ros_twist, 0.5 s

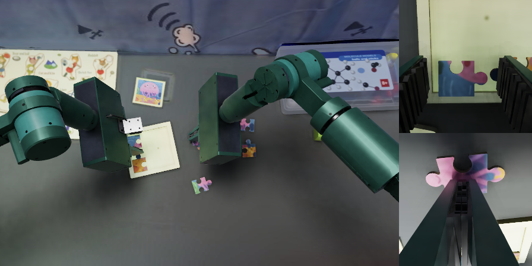R 418 1 22, 1 36 -93, -100 -2 -2, 2. L 405 132 37, 5 -27 -96, -98 -22 1, 45. Camera 221 -8 714, 28 0 -96, 0 -100 0

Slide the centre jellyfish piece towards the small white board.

right_twist: {linear: {x: -0.023, y: 0.016, z: 0.019}, angular: {x: 0.00, y: 0.02, z: 0.13}}
right_gripper: {position: 0.002}
left_twist: {linear: {x: 0.000, y: 0.000, z: 0.000}, angular: {x: 0.00, y: 0.00, z: 0.00}}
left_gripper: {position: 0.044}
